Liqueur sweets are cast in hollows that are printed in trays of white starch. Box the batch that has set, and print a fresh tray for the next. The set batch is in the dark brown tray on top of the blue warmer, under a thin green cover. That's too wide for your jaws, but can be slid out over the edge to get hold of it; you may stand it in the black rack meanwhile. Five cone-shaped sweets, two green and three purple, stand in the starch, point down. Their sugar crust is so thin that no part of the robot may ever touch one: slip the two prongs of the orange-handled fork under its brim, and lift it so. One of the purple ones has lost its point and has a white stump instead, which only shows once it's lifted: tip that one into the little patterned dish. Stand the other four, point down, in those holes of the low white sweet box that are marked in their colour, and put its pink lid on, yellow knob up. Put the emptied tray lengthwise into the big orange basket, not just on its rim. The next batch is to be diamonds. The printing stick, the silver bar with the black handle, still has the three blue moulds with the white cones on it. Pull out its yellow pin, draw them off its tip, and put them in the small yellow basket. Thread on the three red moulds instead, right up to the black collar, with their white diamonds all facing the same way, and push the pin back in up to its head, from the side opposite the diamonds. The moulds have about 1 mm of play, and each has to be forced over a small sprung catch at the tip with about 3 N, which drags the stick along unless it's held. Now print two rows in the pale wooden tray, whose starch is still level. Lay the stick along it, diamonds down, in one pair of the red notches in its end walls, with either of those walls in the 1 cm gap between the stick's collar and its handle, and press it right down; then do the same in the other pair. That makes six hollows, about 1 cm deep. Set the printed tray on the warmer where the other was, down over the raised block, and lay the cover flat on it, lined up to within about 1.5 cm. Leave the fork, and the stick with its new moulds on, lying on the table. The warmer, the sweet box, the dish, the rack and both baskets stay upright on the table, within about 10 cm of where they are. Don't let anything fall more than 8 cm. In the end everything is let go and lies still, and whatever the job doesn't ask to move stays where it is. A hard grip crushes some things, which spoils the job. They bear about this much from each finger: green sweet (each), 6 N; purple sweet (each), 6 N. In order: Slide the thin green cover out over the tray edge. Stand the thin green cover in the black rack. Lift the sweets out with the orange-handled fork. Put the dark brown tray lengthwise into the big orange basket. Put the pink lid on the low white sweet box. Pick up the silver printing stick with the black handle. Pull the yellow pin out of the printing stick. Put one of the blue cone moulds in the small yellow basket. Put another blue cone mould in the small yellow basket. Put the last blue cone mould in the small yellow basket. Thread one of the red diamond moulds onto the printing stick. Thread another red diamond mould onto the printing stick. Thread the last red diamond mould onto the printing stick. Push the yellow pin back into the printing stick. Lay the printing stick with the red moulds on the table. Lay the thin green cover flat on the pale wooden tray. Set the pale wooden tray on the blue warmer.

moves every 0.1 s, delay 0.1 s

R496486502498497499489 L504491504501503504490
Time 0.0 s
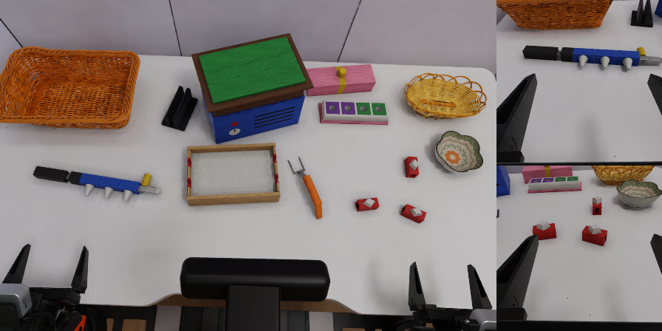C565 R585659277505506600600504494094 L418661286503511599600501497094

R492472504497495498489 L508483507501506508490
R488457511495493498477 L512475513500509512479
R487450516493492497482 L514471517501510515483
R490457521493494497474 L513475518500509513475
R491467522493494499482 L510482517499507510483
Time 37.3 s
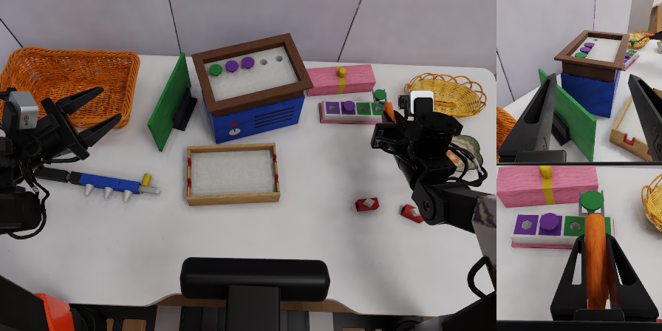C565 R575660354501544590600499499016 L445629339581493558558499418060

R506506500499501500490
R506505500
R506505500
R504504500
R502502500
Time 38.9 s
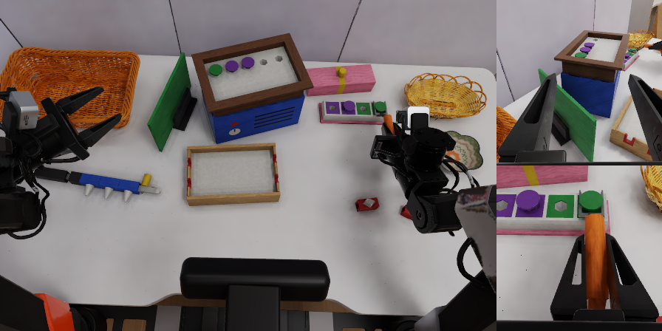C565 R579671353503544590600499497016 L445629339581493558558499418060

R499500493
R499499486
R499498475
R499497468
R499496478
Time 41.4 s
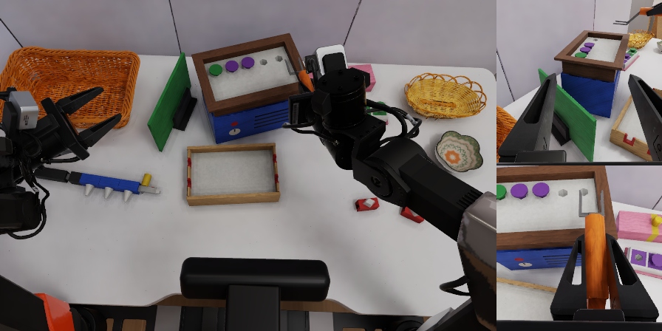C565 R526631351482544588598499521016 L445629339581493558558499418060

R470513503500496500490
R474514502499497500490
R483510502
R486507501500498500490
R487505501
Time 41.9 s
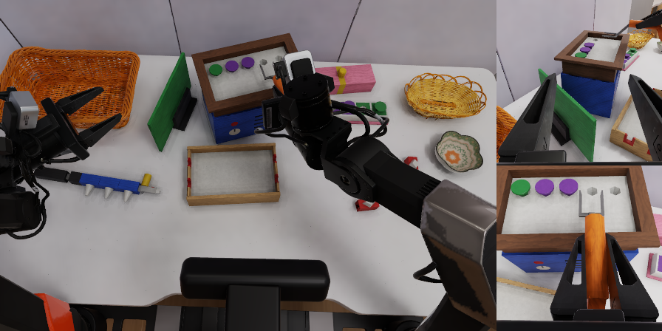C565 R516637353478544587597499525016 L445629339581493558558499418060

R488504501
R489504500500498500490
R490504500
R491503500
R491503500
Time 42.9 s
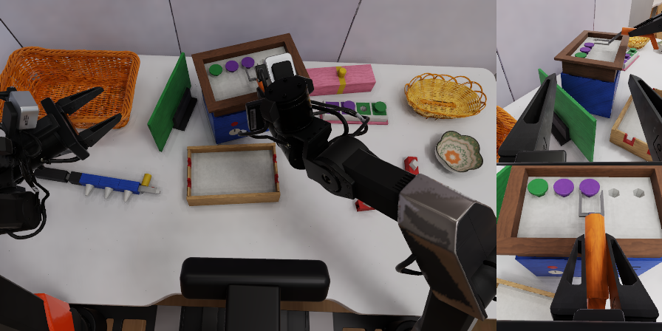C565 R509639354475544586596499528016 L445629339581493558558499418060

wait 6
R500508500
R501516500
R501517502
R501512505
R499505508
R499503509
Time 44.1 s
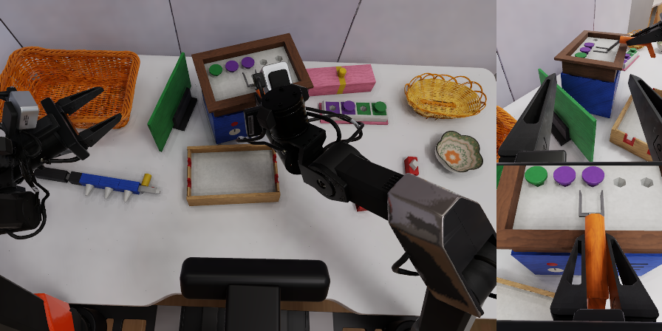C565 R508644354475544586596499528016 L445629339581493558558499418060

R499502510
R499501510
R498501511
R498502513
R498502514
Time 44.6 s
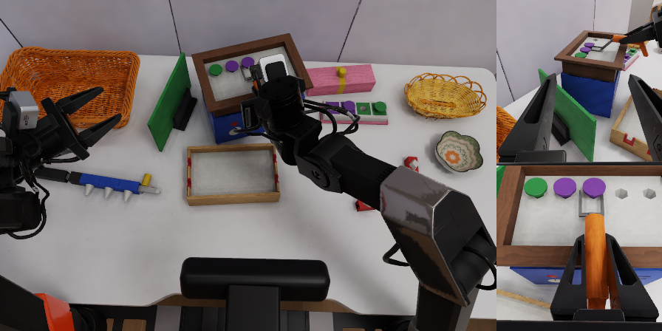C565 R507644358475543587596500528016 L445629339581493558558499418060

R497501513
R499496508
R500492504
R501477502
R501464503
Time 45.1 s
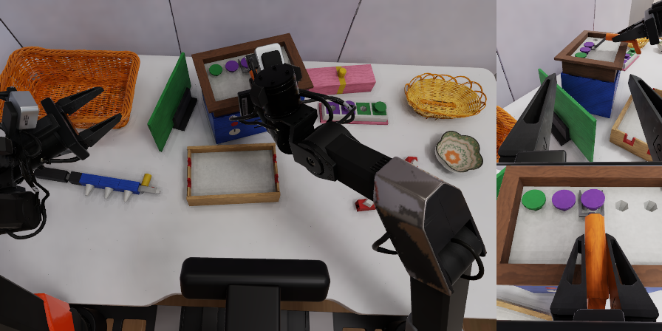C565 R506642362476545586596499528016 L445629339581493558558499418060

R501471503
R501487502
R502501501
R501503501
R501501501
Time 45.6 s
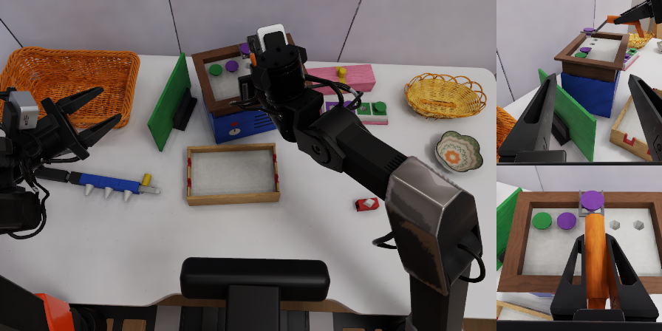C565 R506633362475543587596500528016 L445629339581493558558499418060

R502501501
R501501501
hold
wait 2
R512495500
R524491500
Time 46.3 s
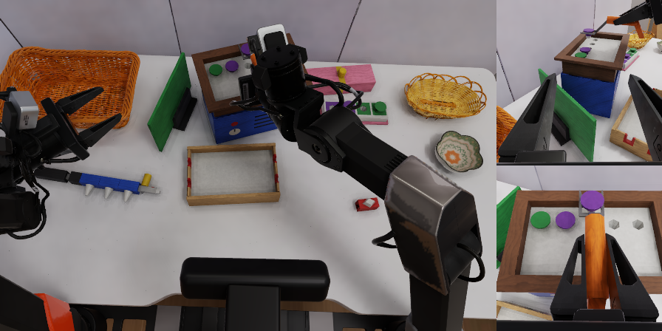C565 R506634362475544586596499528016 L445629339581493558558499418060

R535485500
R538481498502500501490
R534481498
R534482498
R535483497
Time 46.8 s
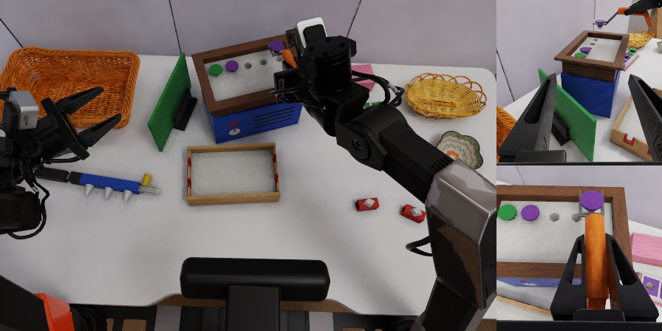C565 R522630362475545586596498529016 L445629339581493558558499418060

R533485498
R534491495502500501490
R535497491
R532500491
R530501489
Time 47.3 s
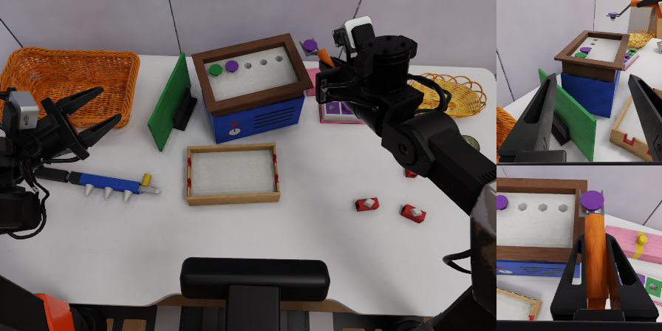C565 R538628360474545585595499530016 L445629339581493558558499418060

R531505487
R531508487
R531507487502500500490
R531508486
R531507487
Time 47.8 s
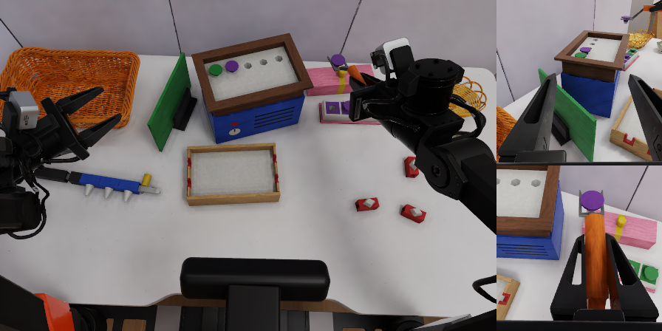C565 R553634354473544586595498531016 L445629339581493558558499418060

R531507487
R532508487
R531509487
R530509487501500501490
R531509487
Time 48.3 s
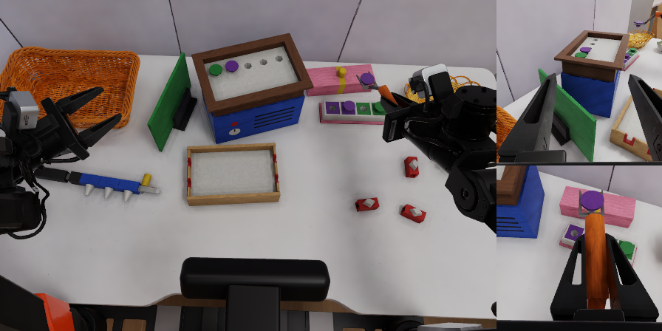C565 R566639348472544586595499531016 L445629339581493558558499418060

R531509488
R531509488
R532510488
R530510489
R530511489500500500490
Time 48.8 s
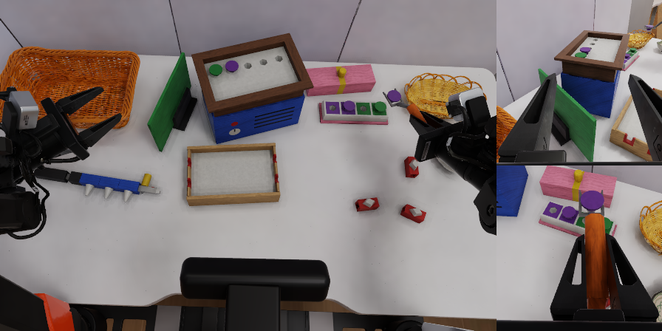C565 R581645342472543586595499532016 L445629339581493558558499418060

R531512488
R532512489
R531514489
R532514489
R530514489
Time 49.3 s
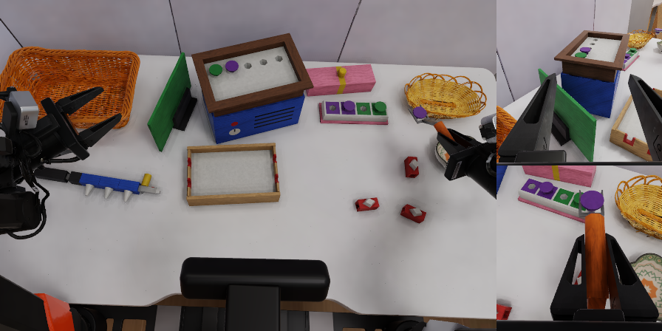C565 R595650335470543585594498533016 L445629339581493558558499418060

R531514489
R532515488499500501490
R531514490
R530514491
R527512492
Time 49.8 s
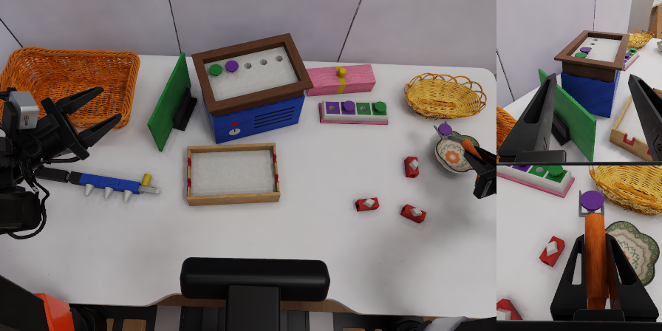C565 R610656329470543585594498534016 L445629339581493558558499418060

R524511492
R519509494
R512506496
R510505497500500501490
R509504497
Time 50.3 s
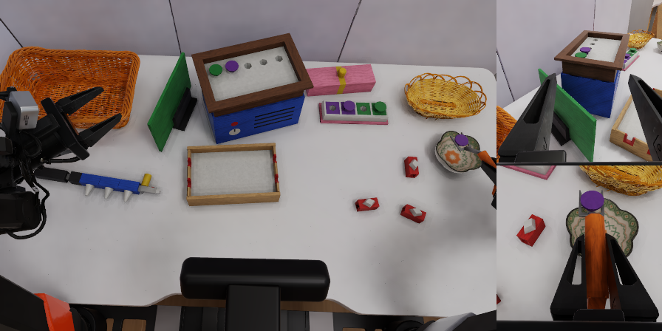C565 R619660326470543585594498534016 L445629339581493558558499418060

R509504497
R508504498
R507503498
R507503498
R507503498
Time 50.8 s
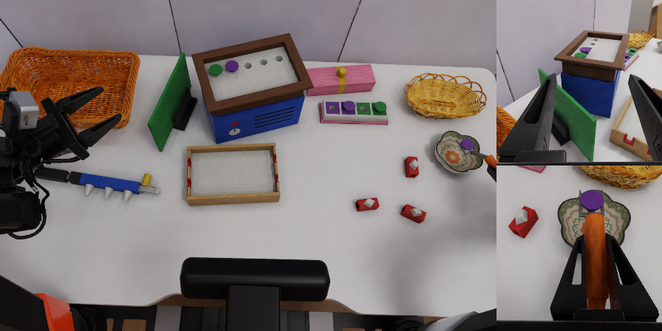C565 R622662324470543585594498534016 L445629339581493558558499418060

R505502499
R503501500
hold
hold
hold
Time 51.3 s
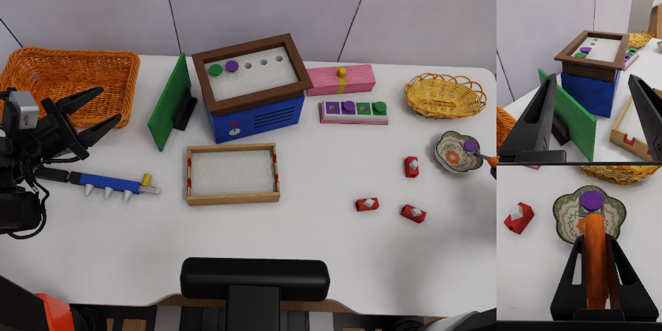C565 R624662324470543585594499534016 L445629339581493558558499418060

hold
R499504499496499498490
R498508498493499497490
R498506501488500495490
R496503503485500494490
R495497507485499494490
R495495508485499494490
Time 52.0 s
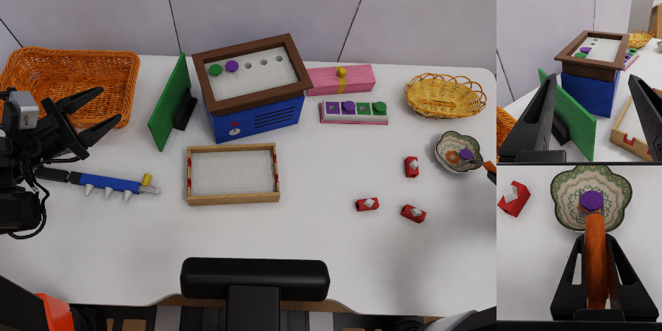C565 R624666323474560575594499533016 L445629339581493558558499418060

R496494509485499493490
R496495509485499493490
R495495509484499494490
R495496509484499494490
R496497510485499494490
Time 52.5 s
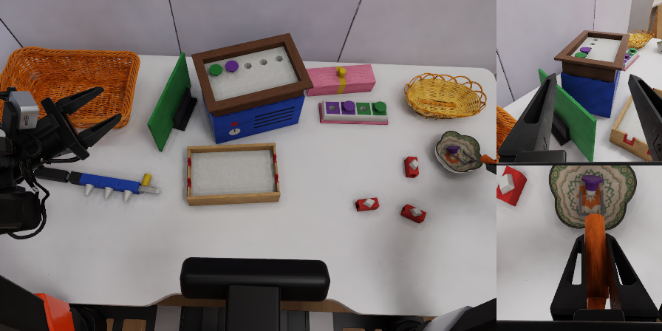C565 R622663326483583552594498534016 L445629339581493558558499418060

R496497510484499494490
R496498509487499495490
R497499508490499496490
R498501504494499498490
R498501503
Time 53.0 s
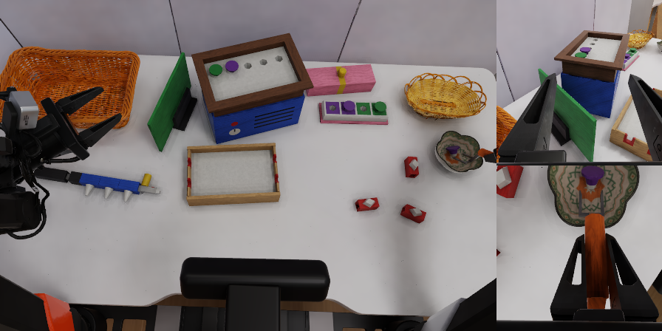C565 R621661329489593535594497535016 L445629339581493558558499418060

R503493493504500502490
R506483486509500504490
R510478482514501504490
R509478483516501504490
R504487488510501502490
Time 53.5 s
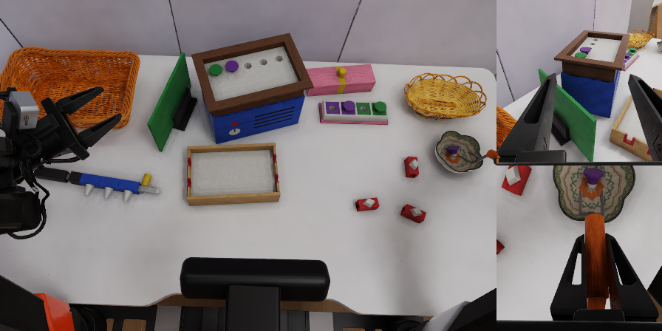C565 R623657325483587546593499536016 L445629339581493558558499418060

R502495495503502500490
R499498500
hold
hold
R486496503502500500490
R473491506503500501490
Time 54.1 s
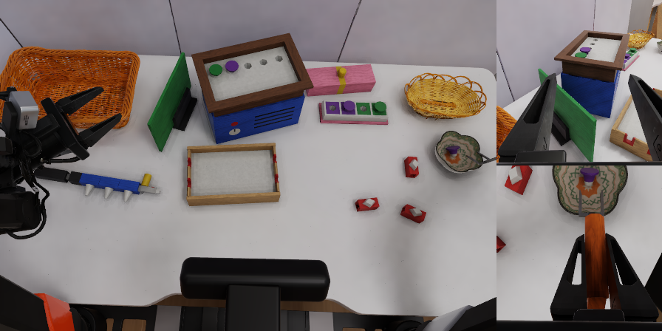C565 R624654323483584552594498534016 L445629339581493558558499418060

R464486506504499501490
R464483506505499500490
R464483506505499500490
R477489503504499499490
R478489503504499499490
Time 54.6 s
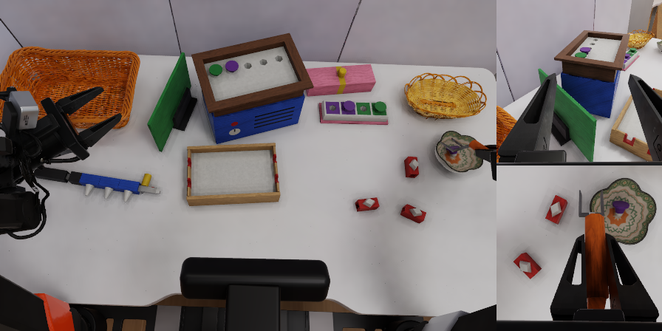C565 R608649327481580556594499534016 L445629339581493558558499418060

R472488505504501501490
R463485507505499501490
R477489503504499500490
R478489503504499500490
R472488505504501501490
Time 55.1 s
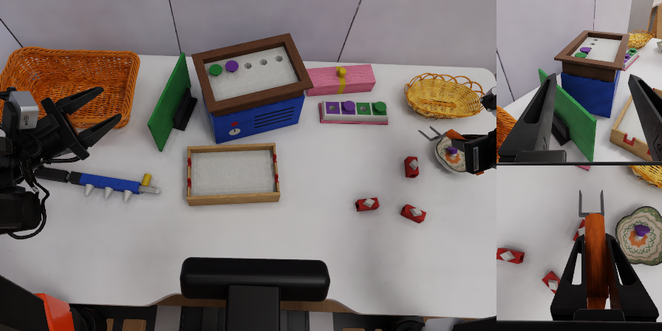C565 R596644329480577561595499532016 L445629339581493558558499418060

R463485507505499501490
R477489503503498500490
R478489503503499500490
R473488506504501500490
R463484507506498501490
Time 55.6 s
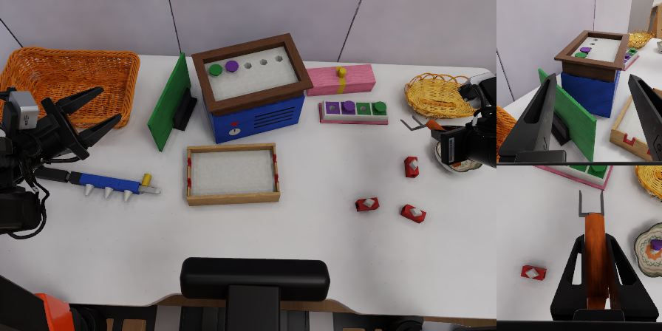C565 R584640332480574565595499530016 L445629339581493558558499418060

R477488504504498500490
R477489504504499500490
R472488506504501501490
R462486507505499502490
R477490505503499501490
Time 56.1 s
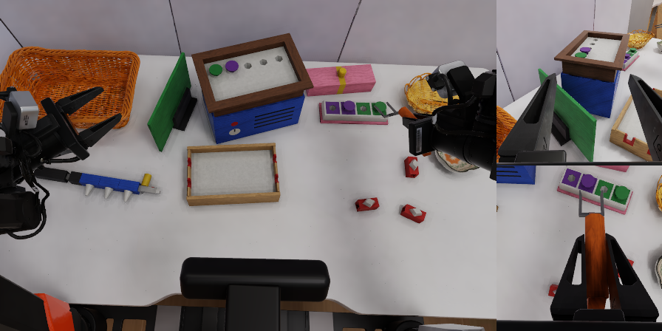C565 R569634335479569569595498530016 L445629339581493558558499418060

R477490505503499501490
R473489507504501501490
R463487507504499501490
R476492505503499501490
R476492505503499501490
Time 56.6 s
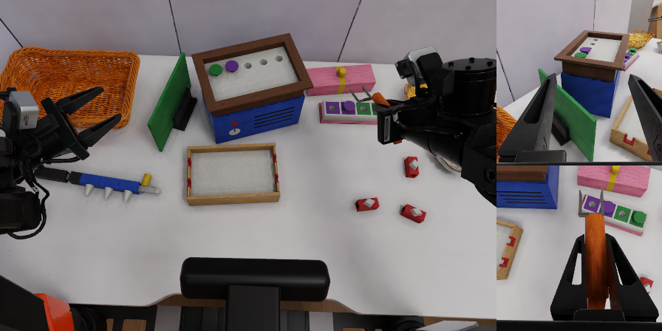C565 R556628338478564574595498530016 L445629339581493558558499418060

R472490506503500501490
R462487507504499501490
R463489508504500501490
R462491508503499501490
R463491508503499501490
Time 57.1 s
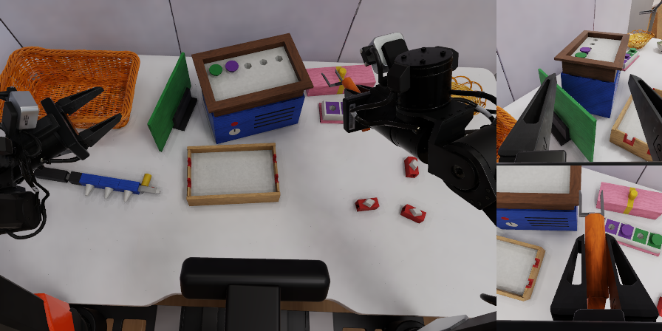C565 R542623342477558578596499529016 L445629339581493558558499418060

R463500508503500501490
R462509508503500501490
R465513507503499501490
R467518507503500501490
R468522507503500501490
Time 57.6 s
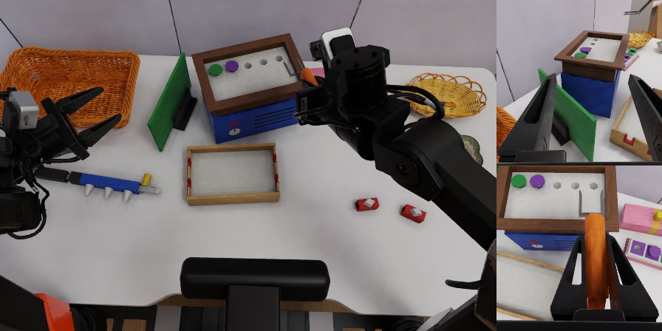C565 R525623346476552582596499529016 L445629339581493558558499418060

R467525506503500500490
R480518503
R479517503501500500490
R477515505502500501490
R474516504502499501490
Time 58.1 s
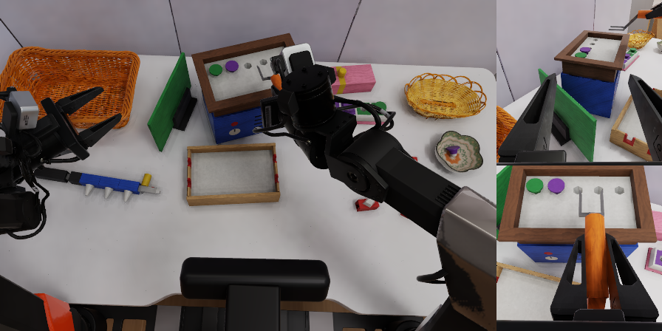C565 R513631348476548584596499528016 L445629339581493558558499418060

R480518504501500500490
R487513503
R489509502501500500490
R489506502
R490506502501500500490
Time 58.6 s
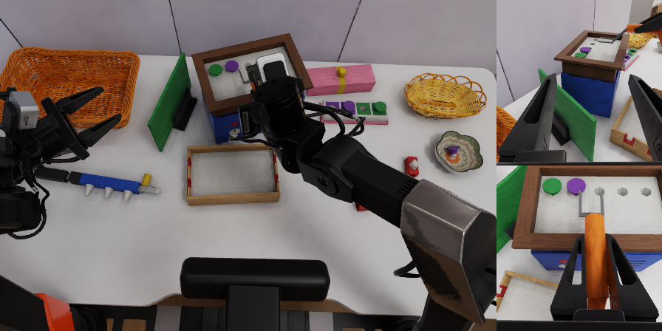C565 R505636350475546585596499528016 L445629339581493558558499418060

R491506502
R492505502501501501490
R492503501
R492504501502500501490
R494504501
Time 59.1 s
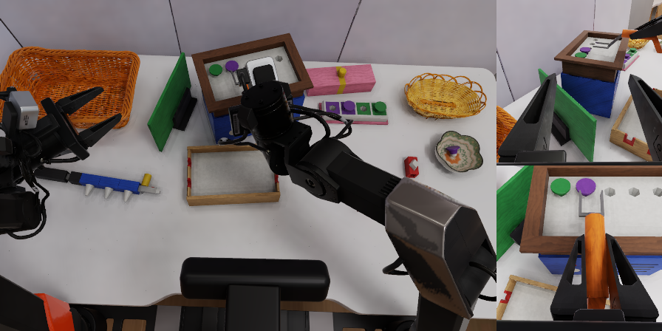C565 R502638351475544586596500528016 L445629339581493558558499418060

R497503500
R499502500
hold
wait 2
R499507500500500499490
R500515499
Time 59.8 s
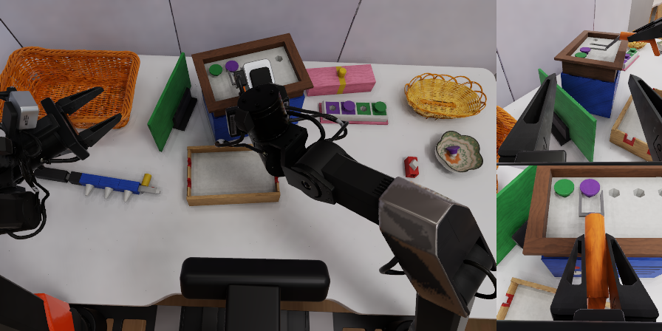C565 R501639351475543587596500528016 L445629339581493558558499418060

R500517502
R501513504
R499505507
R499502508
R499502510
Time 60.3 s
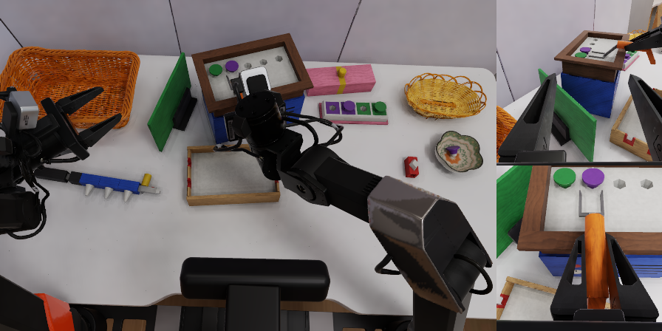C565 R500644352475543587596499528016 L445629339581493558558499418060

R499502511
R498502512
R497502513
R498502513
R497501513
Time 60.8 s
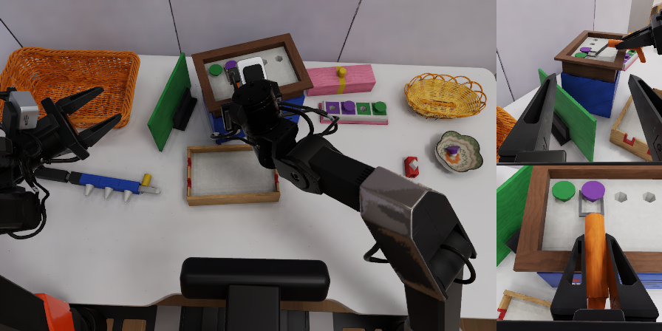C565 R499644357475543587596499528016 L445629339581493558558499418060

R498496508
R500493504
R500478502
R501463502
R500470502
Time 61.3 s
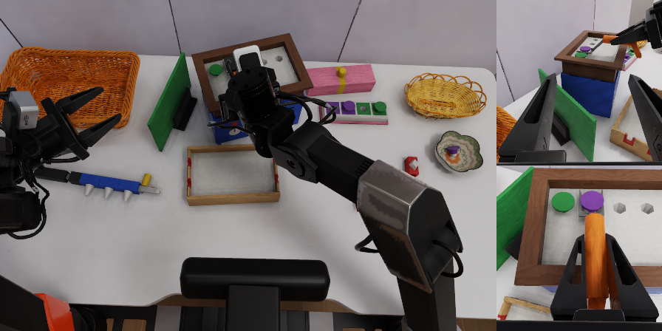C565 R498640360476545586596498528016 L445629339581493558558499418060

R500486502
hold
R501503500
hold
hold
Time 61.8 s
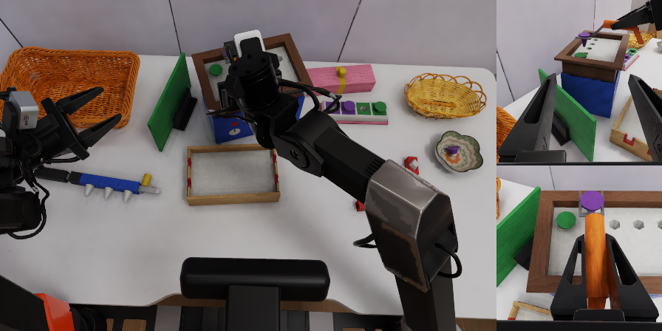C565 R498634360476544587596499528016 L445629339581493558558499418060

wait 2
R513495502500502500490
R525491503500505500490
R535487504501507500490
R537485503501507501490
R534487502500506501490
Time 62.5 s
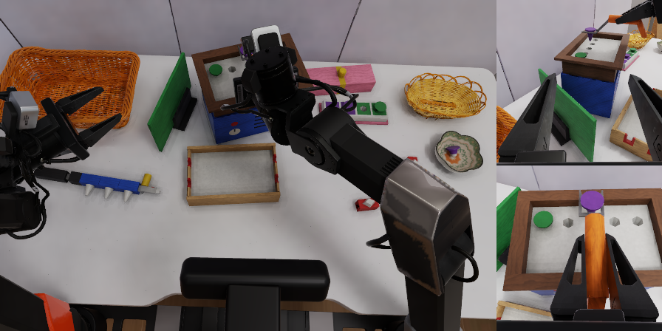C565 R507632361481544587597498523016 L445629339581493558558499418060

R534486503501507501490
R535487503501507500490
R533489502500506500490
R534489502500506501490
R536489502500507501490
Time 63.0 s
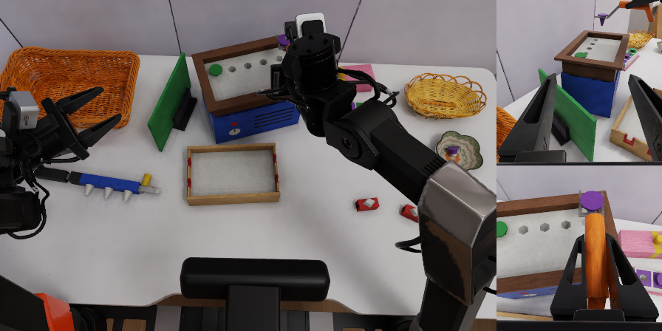C565 R523627362490544589599498512016 L445629339581493558558499418060

R530492502500506501490
R525506498501504501490
R523520494501504501490
R518518494
R514519494
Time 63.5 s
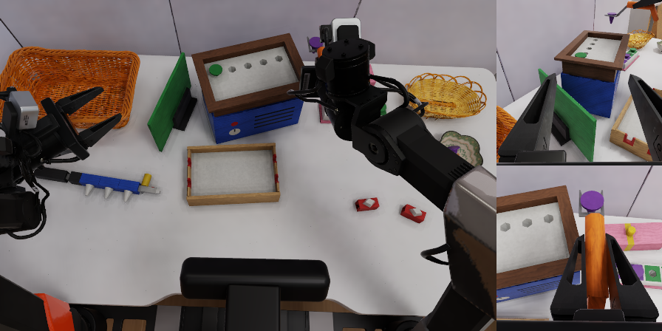C565 R536630362497544590600499504016 L445629339581493558558499418060

R513524493501502501490
R514529492
R514530492500502499490
R516530493
R514529492
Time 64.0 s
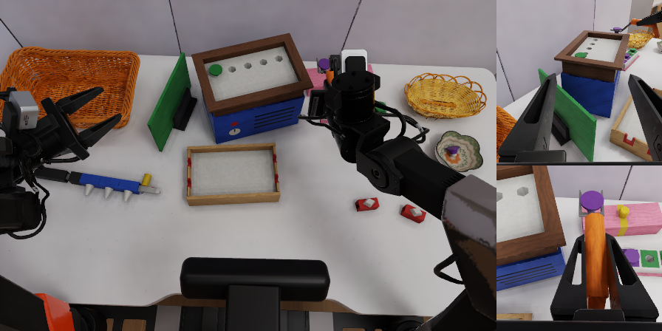C565 R542643359499543590600499501016 L445629339581493558558499418060

R514529493499502500490
R512525494
R511523495500502500490
R509520496
R505514497
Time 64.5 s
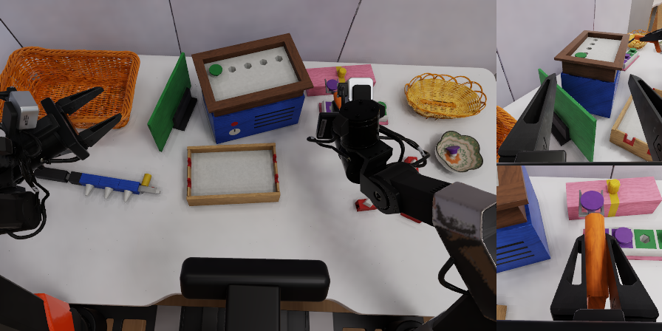C565 R548655356501543590600499499016 L445629339581493558558499418060

R505512498
R504510498
R504510498
R504509499500501500490
R504508499
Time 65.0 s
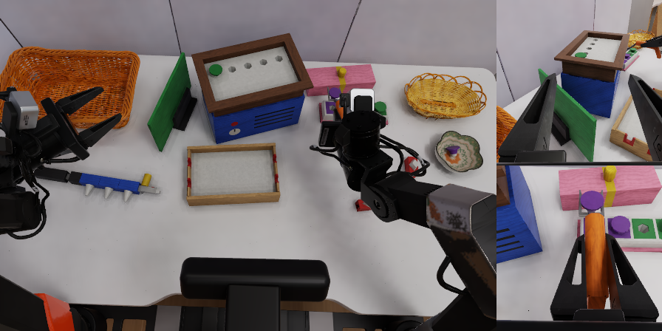C565 R550660354502543590600499498016 L445629339581493558558499418060

R503508499
R503508499
R502506499
R502503500
hold
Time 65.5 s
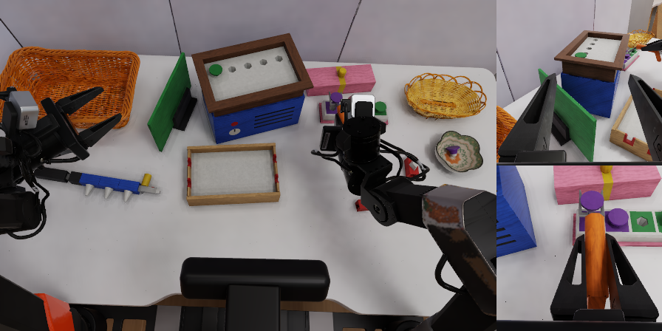C565 R551663354503544590600499497016 L445629339581493558558499418060

hold
hold
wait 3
R500505500
R500509500
R500516500
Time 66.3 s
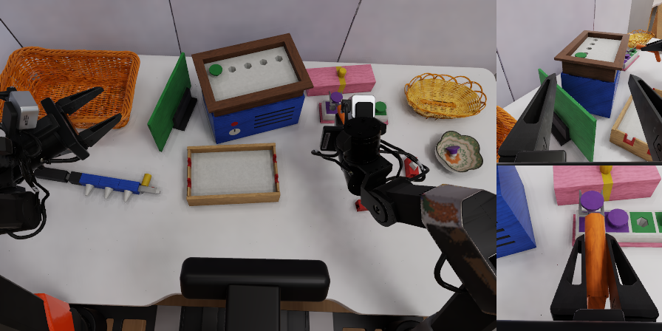C565 R551663354503543590600500497016 L445629339581493558558499418060

R500521500
R500521500
R501519499
R501511500
R500505500
